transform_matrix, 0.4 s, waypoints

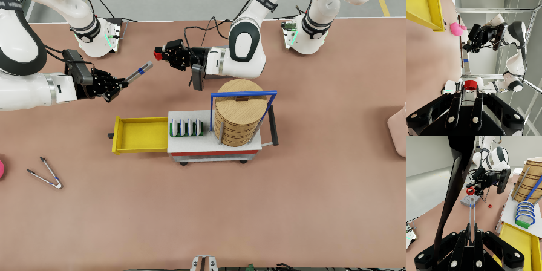R 394 -259 287, -47 67 -57, 83 56 -1, 16. L 293 -137 313, -19 -98 0, 1 0 100, 32. Camera 829 27 933, -35 -2 -94, 0 100 -2
right matrix: -0.314 0.826 -0.469 0.394 0.481 0.564 0.671 -0.259 0.818 -0.015 -0.574 0.287; gripper: 0.016
left matrix: 0.983 0.008 -0.185 0.293 -0.185 -0.003 -0.983 -0.137 -0.008 1.000 -0.002 0.313; gripper: 0.032

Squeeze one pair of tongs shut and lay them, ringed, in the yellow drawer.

right matrix: -0.315 0.835 -0.452 0.385 0.484 0.551 0.680 -0.260 0.816 -0.005 -0.578 0.289; gripper: 0.000
left matrix: 0.983 0.006 -0.186 0.293 -0.186 -0.003 -0.983 -0.139 -0.006 1.000 -0.002 0.315; gripper: 0.000
